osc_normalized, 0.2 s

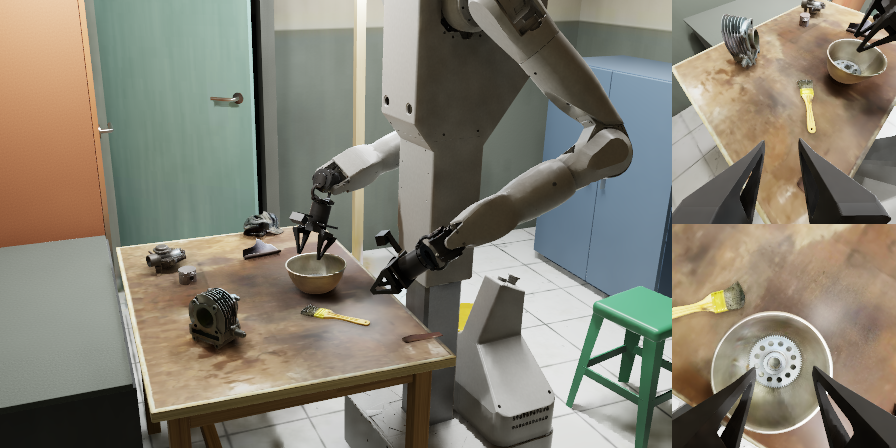R 338 -126 109, 36 19 -91, 48 -88 0, 66. L 311 241 156, 51 -58 -64, -75 -66 -1, 41. Base. Camera 1047 1623 883, -39 -86 -34, -91 41 0

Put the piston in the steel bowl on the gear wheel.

[0.116, -0.124, 0.018, -0.004, -0.019, -0.064, -0.51, 0.000, 0.000, 0.000, 0.000, 0.000, 0.000, 0.08, 0.000, 0.000, 0.000]
